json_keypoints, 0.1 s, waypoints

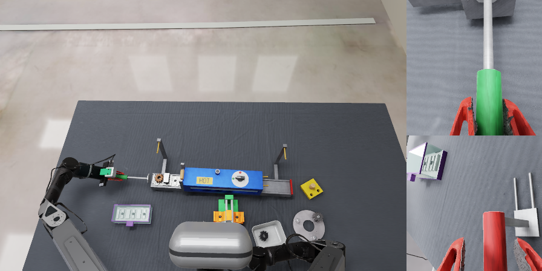R 224 -3 79, 41 73 -54, 22 -66 -72, 37. L 494 410 82, 6 -72 -70, -98 8 -16, 18. Camera 62 -3 1261, 48 2 -88, -1 -100 -2
{"right": {"points": [173.8, -90.5, 144.1, 217.2, 16.0, 99.6, 229.8, -21.6, 58.5]}, "left": {"points": [487.4, 495.6, 165.8, 475.6, 411.2, 79.3, 512.8, 408.3, 85.2]}}

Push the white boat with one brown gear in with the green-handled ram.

{"right": {"points": [172.2, -95.0, 164.0, 215.8, 11.2, 118.6, 228.2, -27.3, 77.4]}, "left": {"points": [486.8, 495.8, 166.6, 483.5, 410.6, 81.5, 503.2, 409.1, 84.7]}}
